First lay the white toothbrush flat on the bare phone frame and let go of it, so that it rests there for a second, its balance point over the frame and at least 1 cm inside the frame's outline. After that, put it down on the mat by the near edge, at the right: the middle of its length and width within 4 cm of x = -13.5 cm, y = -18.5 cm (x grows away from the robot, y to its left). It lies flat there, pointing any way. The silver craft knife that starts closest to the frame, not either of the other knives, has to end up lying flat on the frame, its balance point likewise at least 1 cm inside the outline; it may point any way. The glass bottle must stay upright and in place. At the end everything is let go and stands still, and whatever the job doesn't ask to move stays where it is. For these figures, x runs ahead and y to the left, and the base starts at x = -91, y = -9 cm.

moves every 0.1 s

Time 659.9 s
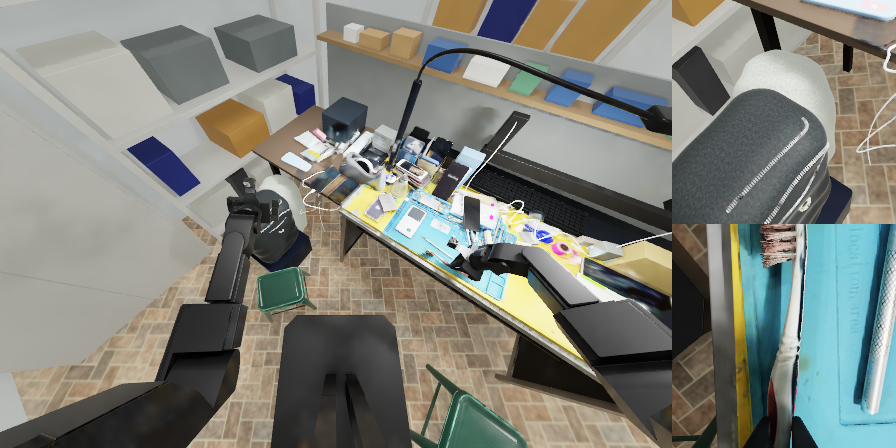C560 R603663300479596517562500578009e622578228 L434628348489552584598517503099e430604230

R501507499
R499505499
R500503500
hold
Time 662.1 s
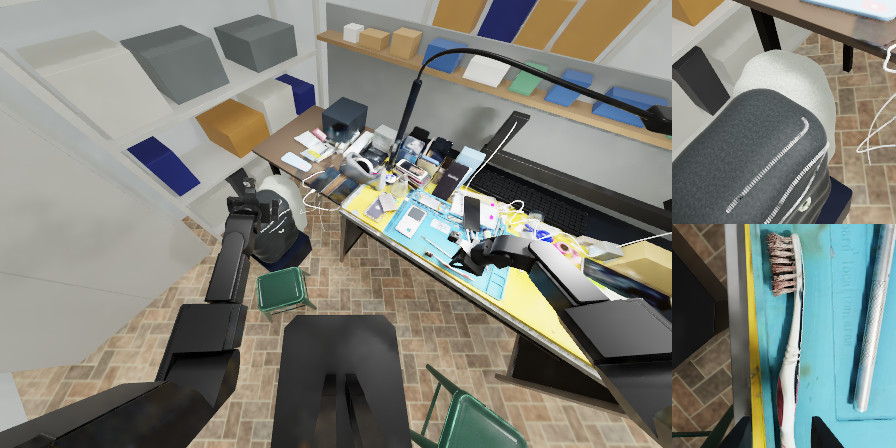C560 R601655302479597514563503577026e622578229 L434628348489552584598517503099e430604230

R503482532502506498507
R499490534502506500500
R495499529502505501500
R497508518500505501500
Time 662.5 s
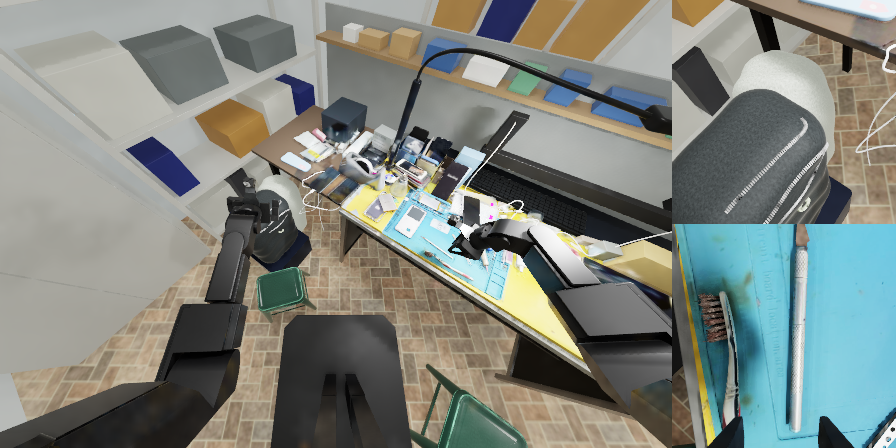C560 R601651313481596518568500573031e620579234 L434628348489552584598517503099e430604230

R498512512499504500500
R498509511
R499505509
R500506506
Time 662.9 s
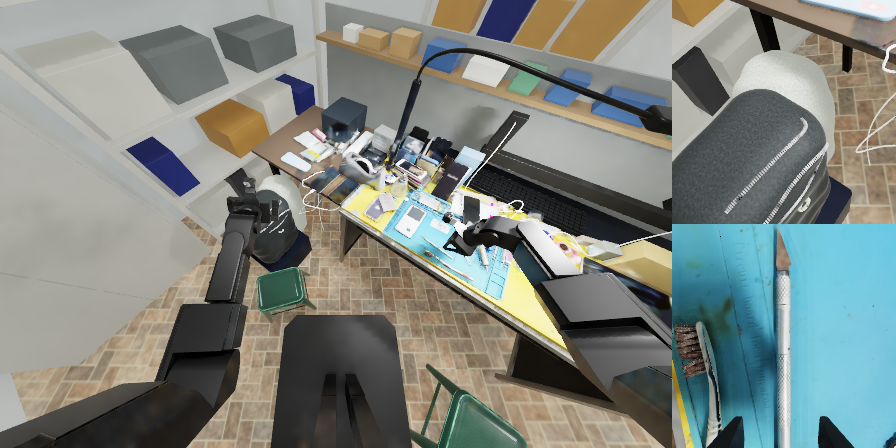C560 R599655317481597518570501571031e618581239 L434628348489552584598517503099e430604230

R500507503
R500509501
R500508502
R500507502
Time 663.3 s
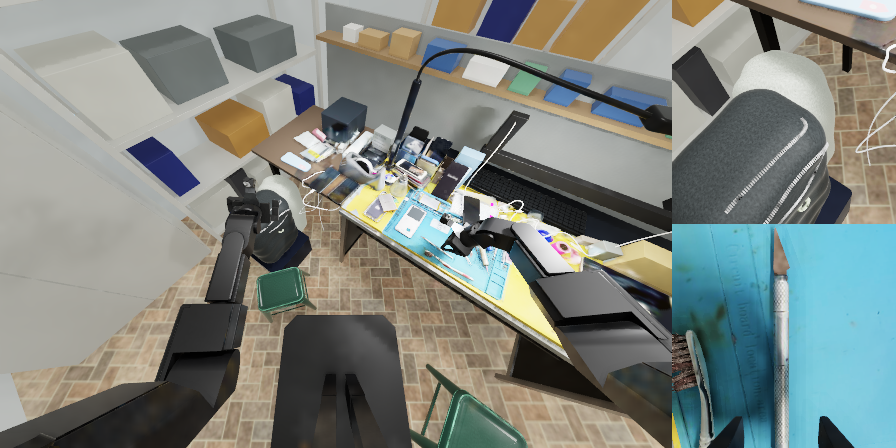C560 R599658318481597518570501571031e616582240 L434628348489552584598517503099e430604230

R500504502
R500502501
hold
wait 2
R499506502
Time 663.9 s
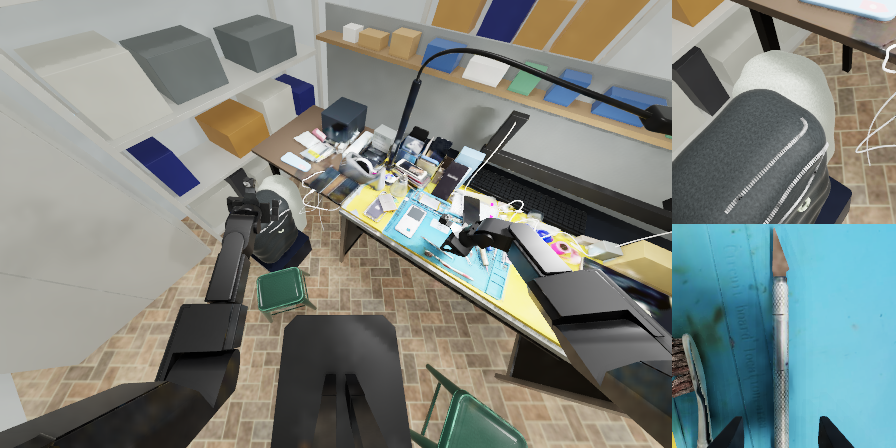C560 R599659318481597518571500571031e616582241 L434628348489552584598517503099e430604230

R498510503
R497512501
R498509500
R500508500
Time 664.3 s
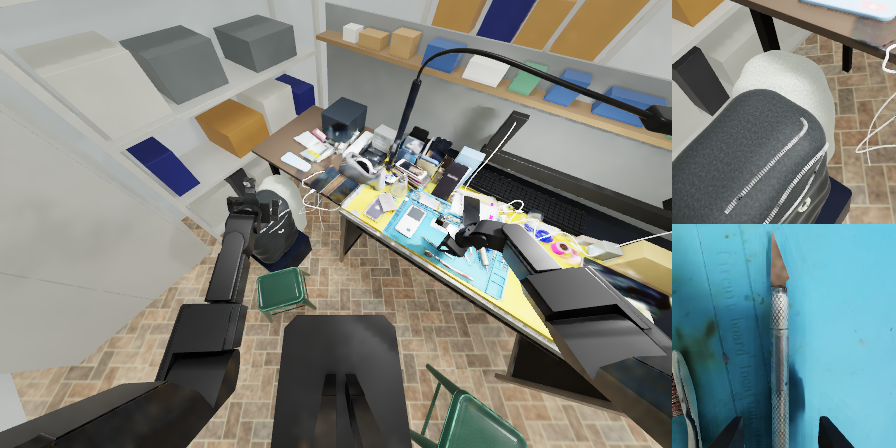C560 R598663319481597518571501571031e615582243 L434628348489552584598517503099e430604230

R499507501
R498508501
R498508501
R499508500
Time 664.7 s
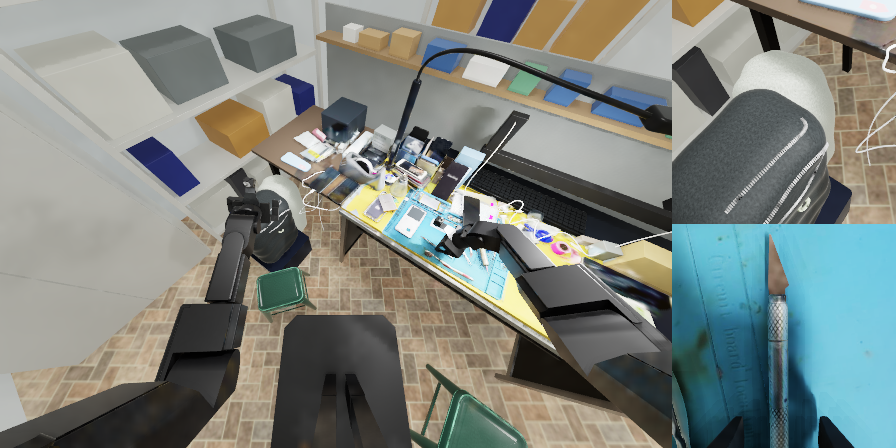C560 R598665320481597518571501571031e614583245 L434628348489552584598517503099e430604230

R500504500
hold
hold
hold
R500501500500499500495
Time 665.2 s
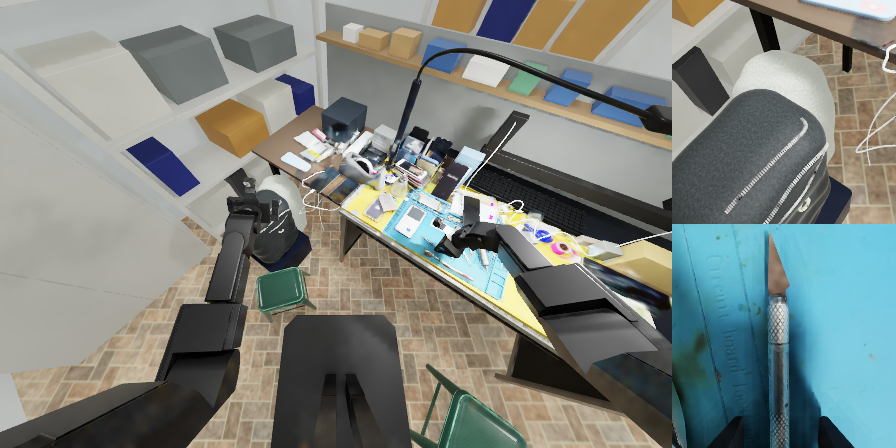C560 R597666320481597518571501571030e613583245 L434628348489552584598517503099e430604230

R500500500500499500495
R501500500500500500490
R500500500500500500490
R501500500500500500490
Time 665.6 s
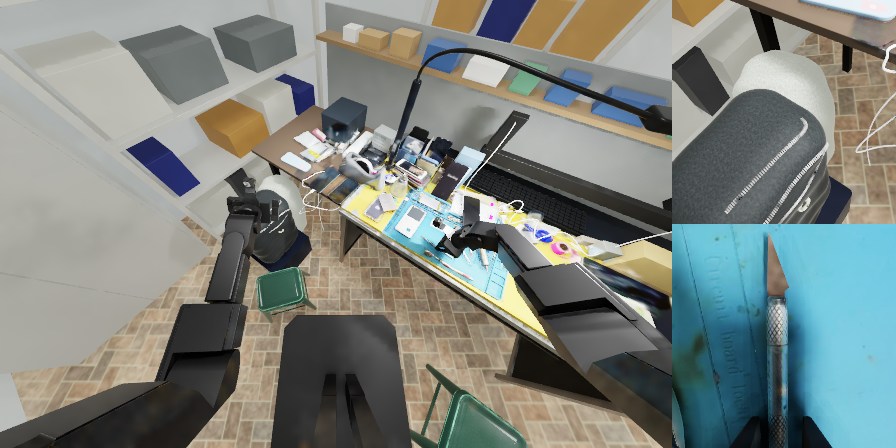C560 R598666320481597518570500571016e613583245 L434628348489552584598517503099e430604230

R500500500500500500491
R501500500500500500493
R500500500500500500495
R501500500500500500495
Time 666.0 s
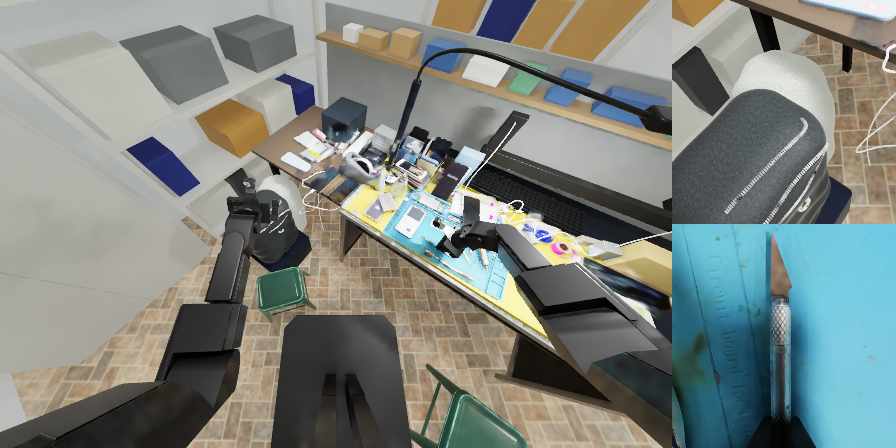C560 R597666320481597518570501571007e613583245 L434628348489552584598517503099e430604230

R501500500500500500495
R501500500500500500495
R501500500500500500505
hold
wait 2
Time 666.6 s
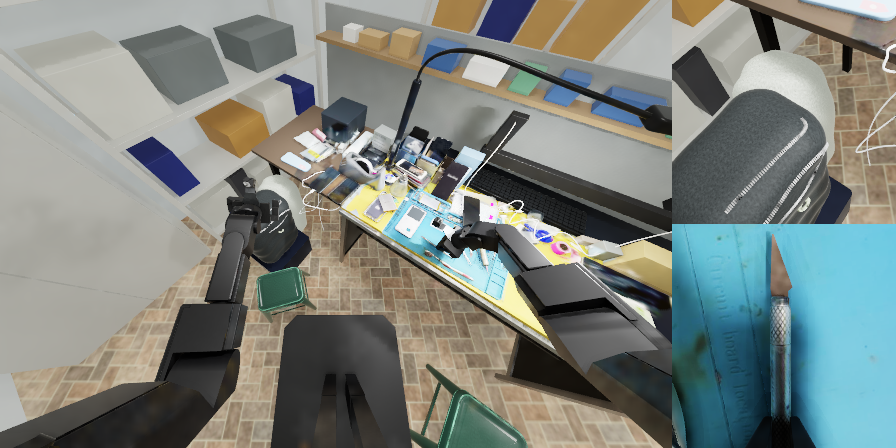C560 R597666320481597518570501571007e613583245 L434628348489552584598517503099e430604230

R500490500
R500480500
R495472509502506500500
R495471513502513499500
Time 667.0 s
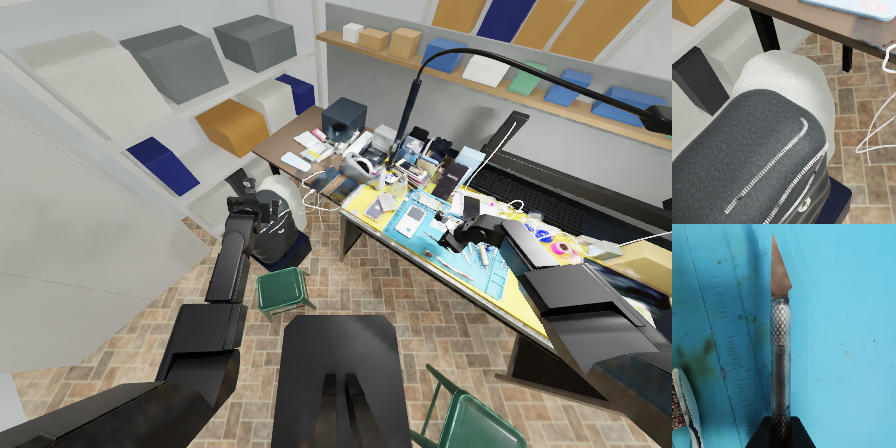C560 R598658322484597517575501566007e613584244 L434628348489552584598517503099e430604230

R488483515503516501500
R479493517503517502500
R476500515501517503500
R478501515501517503500
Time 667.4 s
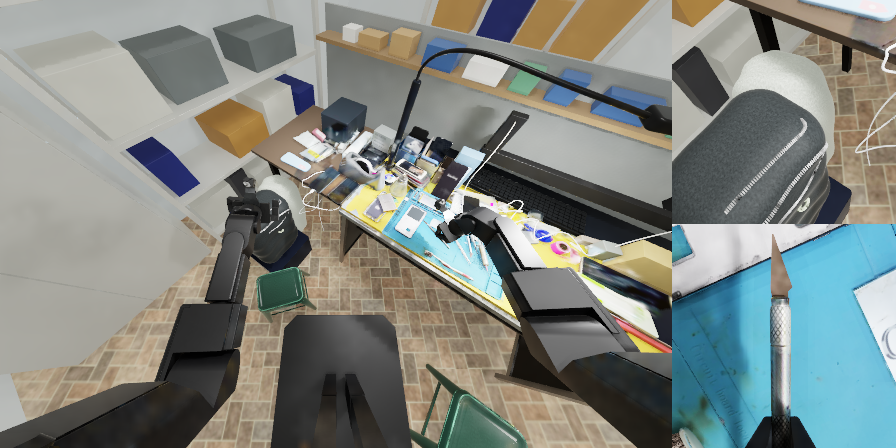C560 R594661330489597522590500544007e607595245 L435633349488552584598517503099e431609231

R483499517501518502500
R483498518502518501500
R482497520502518501500
R481495523502518501500
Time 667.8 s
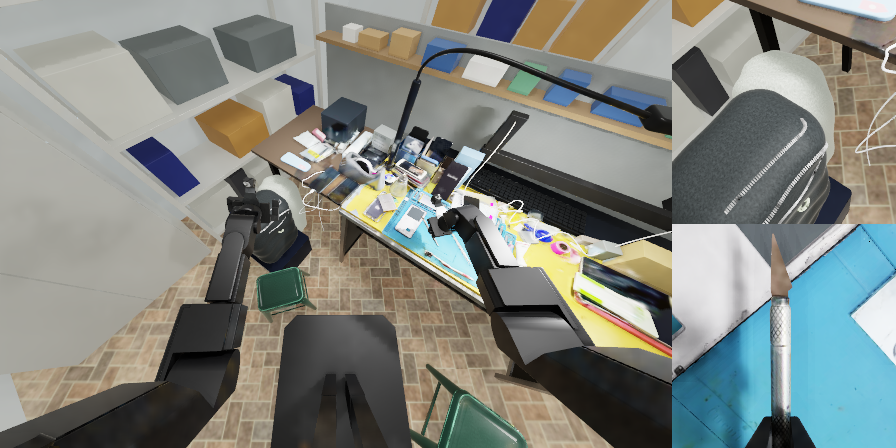C560 R589662336497597523598499518007e597600247 L435633349488552584598517503099e431609231

R482495523502518502500
R483497520502518502500
R486500517500519501500
R484502516500519502500
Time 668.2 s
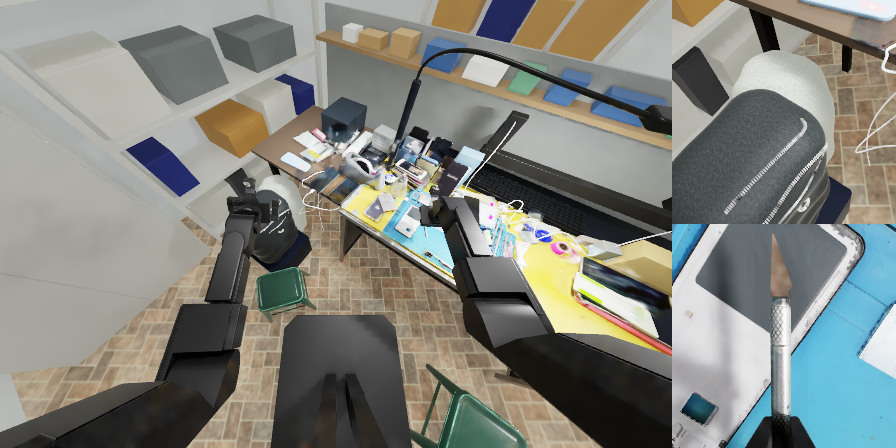C560 R585661344504597525600499490007e587603254 L435633349488552584598517503099e431609231

R483502518500519502500
R483502518500518501500
R486508514500514501500
R488513510500510502500
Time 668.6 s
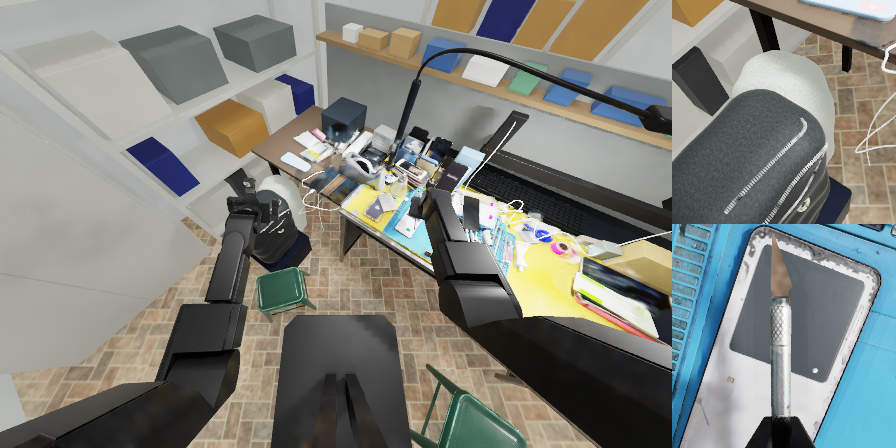C560 R580662351509596526595500468007e577603261 L435633349488552584598517503099e431609231

R494516503498508501500
R495514501498506501500
R495510501499503501500
R496509500
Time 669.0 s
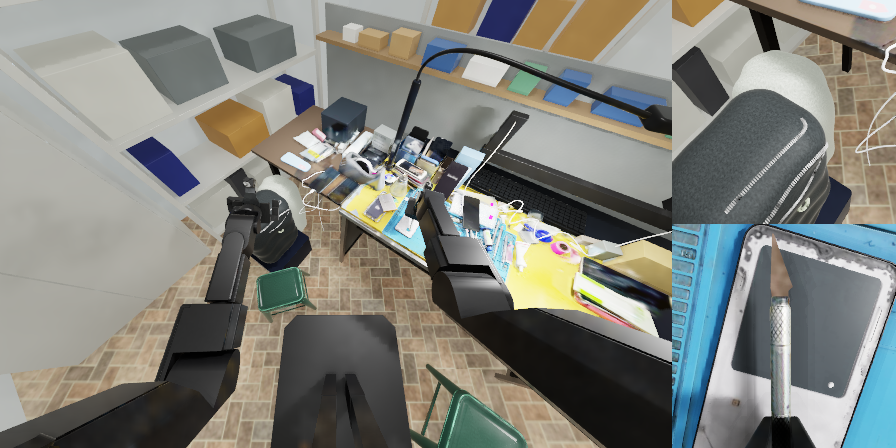C560 R579666352510597524593499462007e574602265 L435633349488552584598517503099e431609231

R498509499
R497509499
R497509500
R496506500
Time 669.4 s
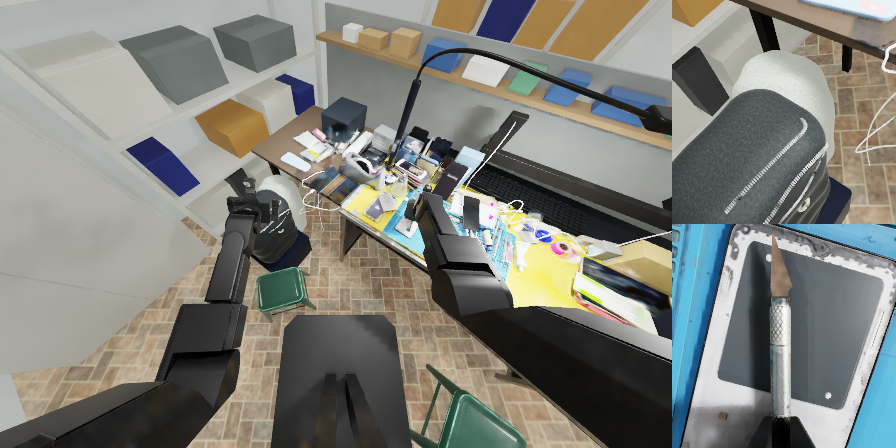C560 R580669352512597523592498462007e574601266 L435633349488552584598517503099e431609231

R495503500
R495501500
R496501501
R496501501
R496501501
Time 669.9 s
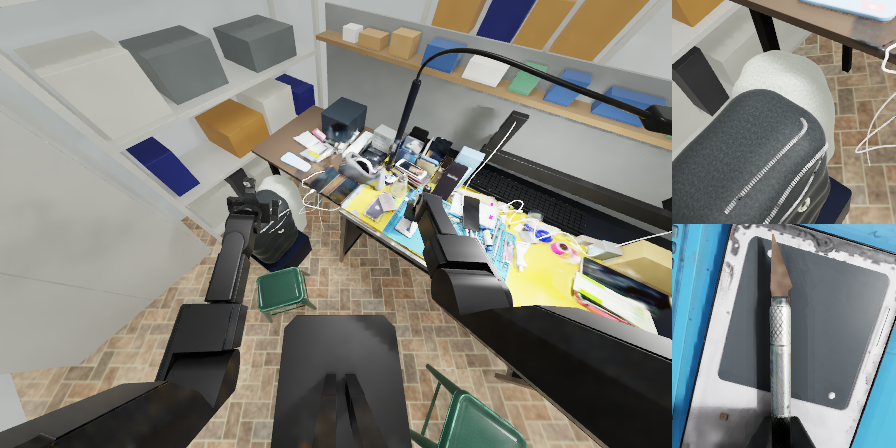C560 R579669351511597523592499461007e574601266 L435633349488552584598517503099e431609231

R497500501
hold
hold
hold
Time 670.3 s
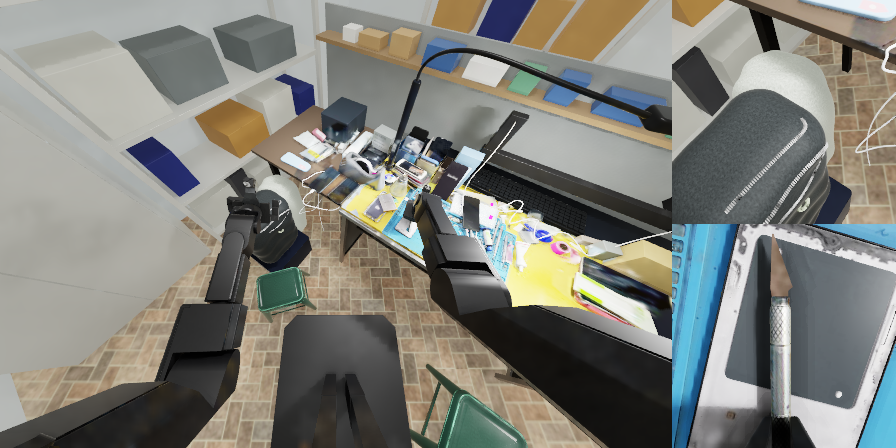C560 R578669352511597523592499461007e573601266 L435633349488552584598517503099e431609231

R500500500500501500521
R500500500500500500521
R499501500500500500514
hold
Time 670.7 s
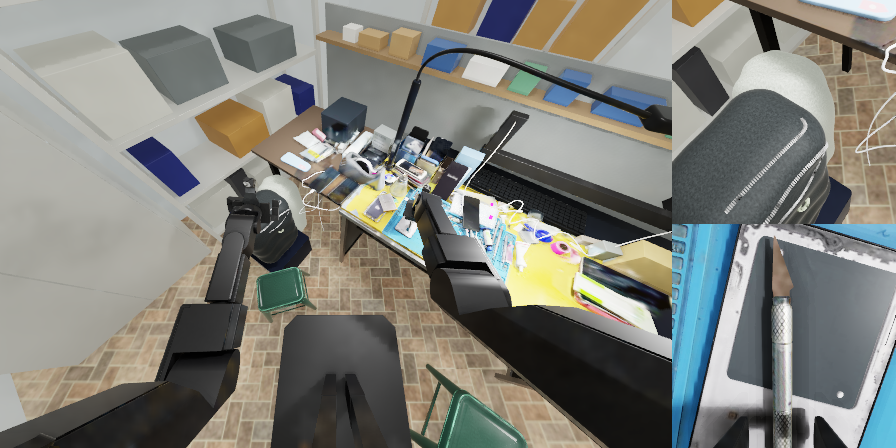C560 R578669352510597523592499461027e573601266 L435633349488552584598517503099e431609231

hold
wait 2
R499490496501500500500
R497479493503500499500
R495461493507500497500
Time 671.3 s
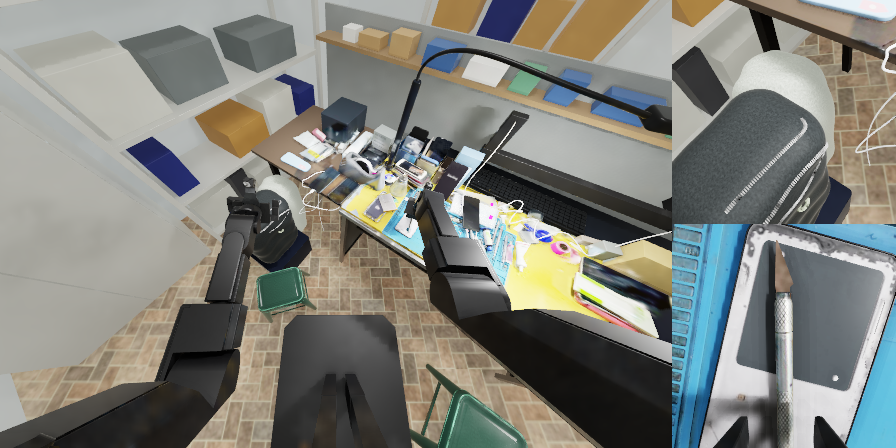C560 R578664351511596524592500460027e573603263 L435633349488552584598517503099e431609231

R493456485507499497500
R491458489508498498500
R494463494507498497500
R496479497504499498500
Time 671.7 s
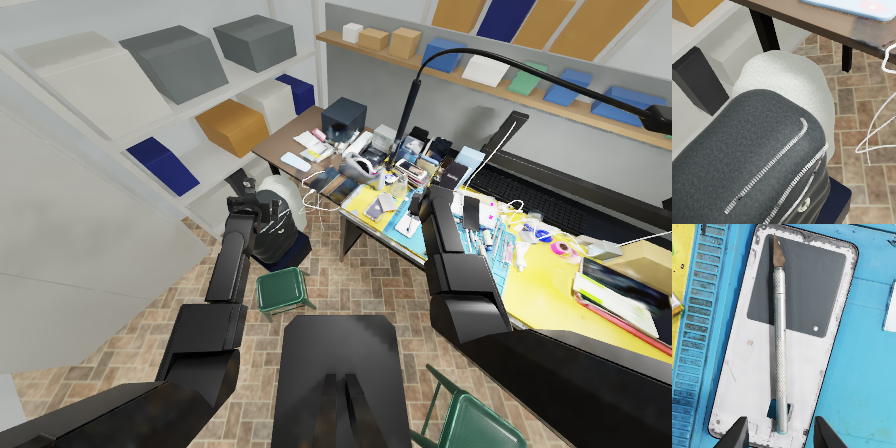C560 R576651346513595530592500460027e573606255 L435633349488552584598517503099e431609231

R496492499
R497501496
R497503495
R498504495
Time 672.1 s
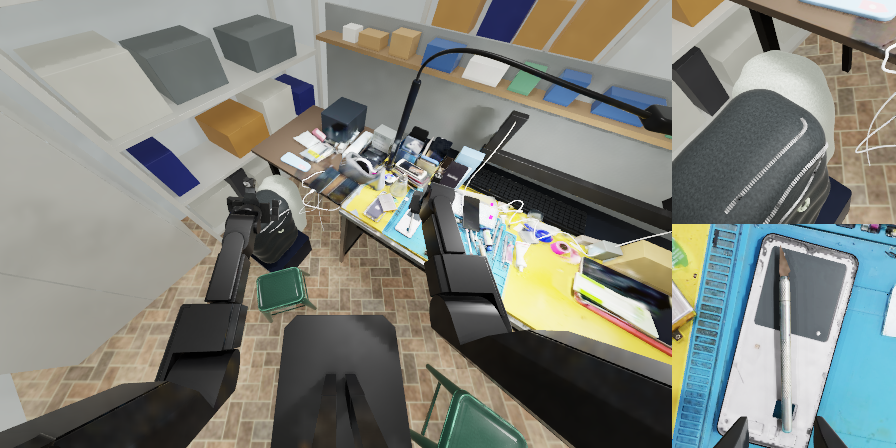C560 R576648347513594532592501460027e572607254 L435633349488552584598517503099e431609231

R498504495
R499502497
hold
hold
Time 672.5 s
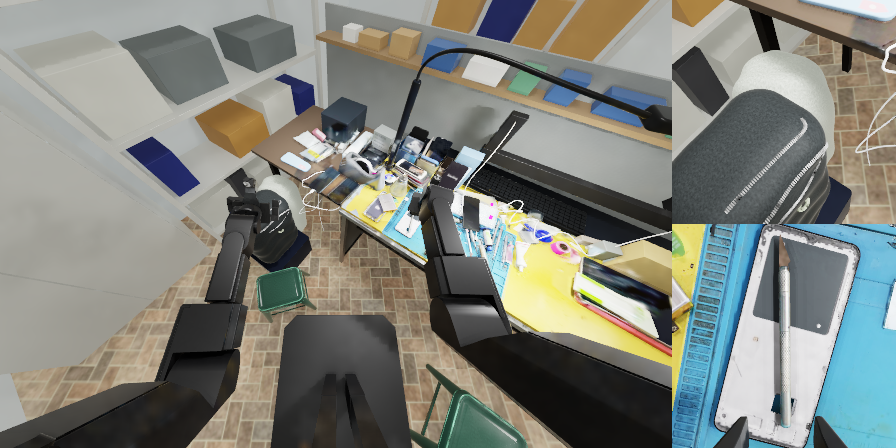C560 R576649346513594531592500460027e572607253 L435633349488552584598517503099e431609231

hold
hold
hold
hold
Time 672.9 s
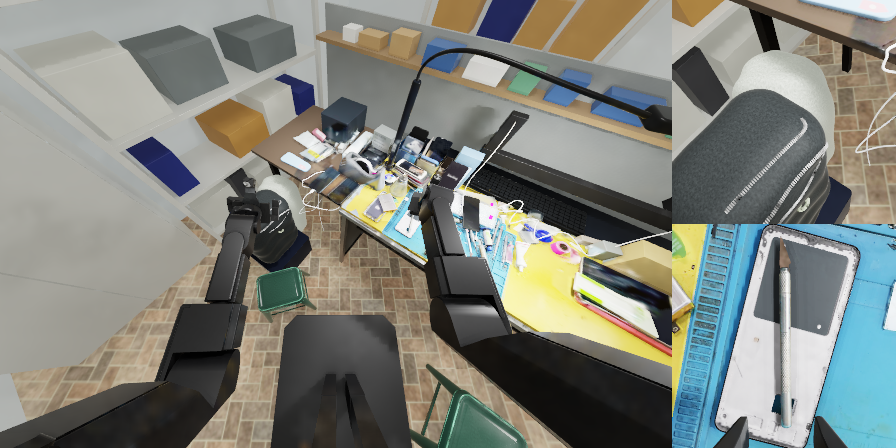C560 R575649346513594532592500461027e572607253 L435633349488552584598517503099e431609231

hold
hold
hold
hold
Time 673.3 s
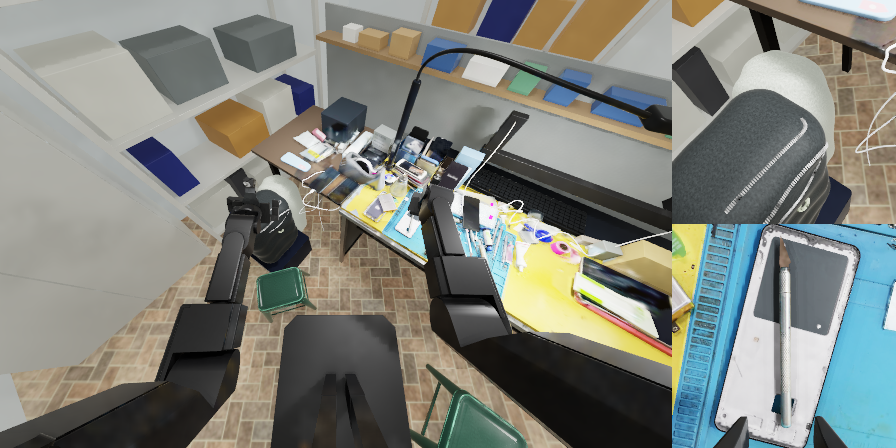C560 R575649346513594532592500461027e572607253 L435633349488552584598517503099e431609231

hold
hold
hold
hold
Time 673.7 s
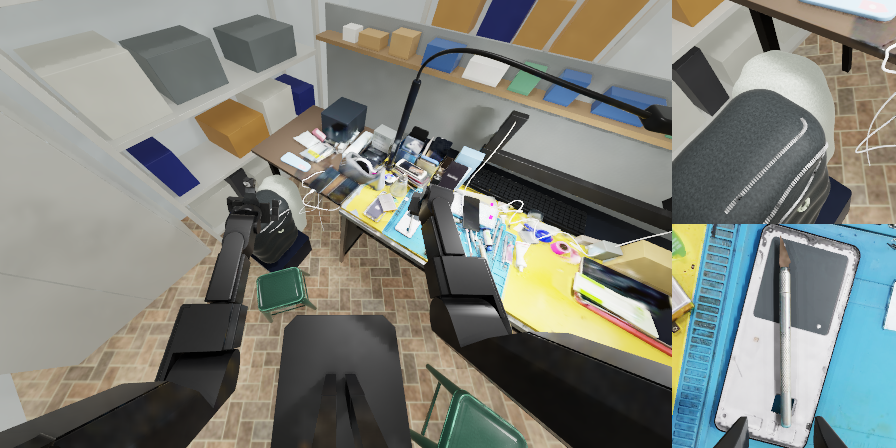C560 R575649346513594532592500461027e572607253 L435633349488552584598517503099e431609231

done
